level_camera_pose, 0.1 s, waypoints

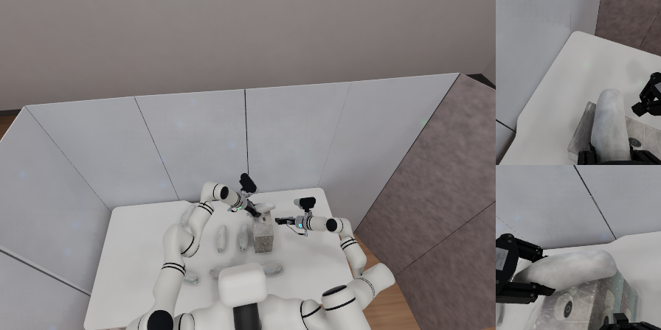R 110 1126 578, -61 68 41, 79 47 38, 0. L 13 1077 603, 43 87 24, 49 0 -87, 40. Camera 1291, -2 78 63, 100 2 0
R528782395439568541579547538000 L503769401543587524549500413040

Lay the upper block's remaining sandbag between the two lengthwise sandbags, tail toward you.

R528782395440568541579547538000 L503762400543587525549500413000
